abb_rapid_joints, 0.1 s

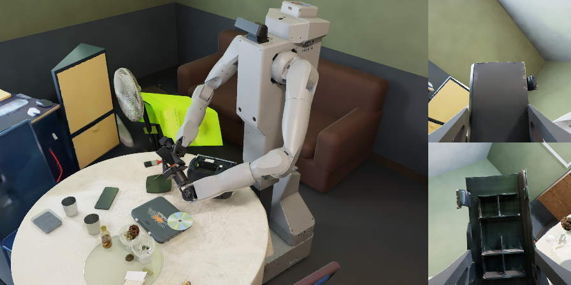R joints -15 -36 50 90 -88 19 32, 573 -25 254, 64 68 37, 69 -28 -67, 57. L joints 43 30 -74 -64 103 0 75, 596 -11 274, 7 -85 52, -74 31 60, 55. Camera 1220 1334 1364, -46 -69 -56, -83 55 0
T_ROB_R: MoveAbsJ [-15.1,-36.4,49.6,90.5,-88.1,19.5,32.4], vmax, fine, tool0;
T_ROB_R: g_MoveTo 56.8;
T_ROB_L: MoveAbsJ [42.7,30.3,-74.3,-64.4,103.4,0.3,74.5], vmax, fine, tool0;
T_ROB_L: g_MoveTo 55.4;

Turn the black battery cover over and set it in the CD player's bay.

T_ROB_R: MoveAbsJ [-15.1,-36.4,49.6,90.5,-88.1,19.5,32.5], vmax, fine, tool0;
T_ROB_R: g_MoveTo 51.6;
T_ROB_L: MoveAbsJ [42.7,30.4,-74.3,-64.5,103.4,0.3,74.4], vmax, fine, tool0;
T_ROB_L: g_MoveTo 48.8;
